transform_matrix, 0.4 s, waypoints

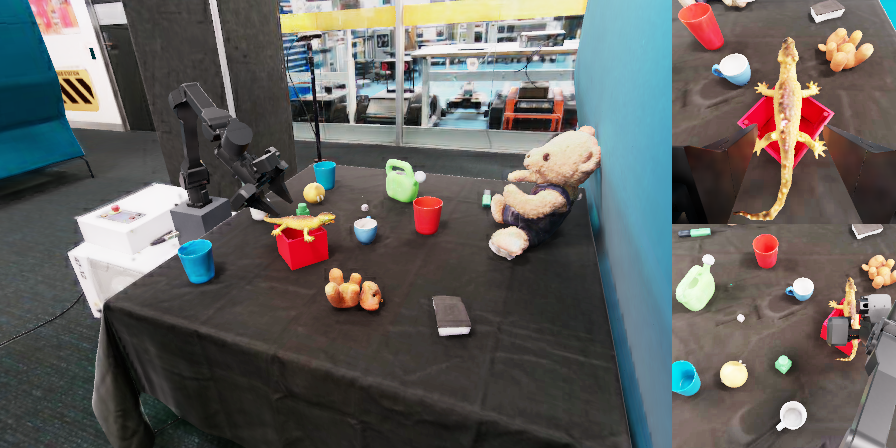R 473 -183 139, 68 7 -73, 4 -100 -6, 62. Camera 1005 -913 536, -42 79 -46, 90 44 -7
matrix: 0.732 0.039 0.680 0.473 -0.012 -0.997 0.070 -0.183 0.681 -0.060 -0.730 0.139; gripper: 0.062

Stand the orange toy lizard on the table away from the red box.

matrix: 0.721 0.035 0.692 0.514 -0.005 -0.999 0.055 -0.177 0.693 -0.042 -0.720 0.100
